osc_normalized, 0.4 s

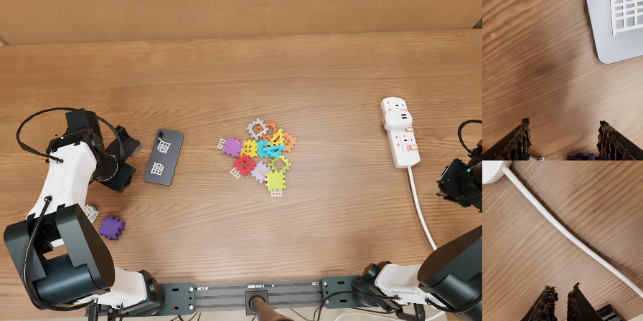R 202 -426 144, -2 1 -100, -67 -75 0, 5. L 290 335 76, 6 1 -100, -50 -87 -4, 43. Camera 33 32 908, 33 0 -94, -4 -100 -1

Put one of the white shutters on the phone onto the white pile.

[0.000, 0.000, 0.000, 0.000, 0.000, 0.000, 0.89, 0.135, -0.222, -0.035, -0.024, 0.005, 0.149, 0.03]
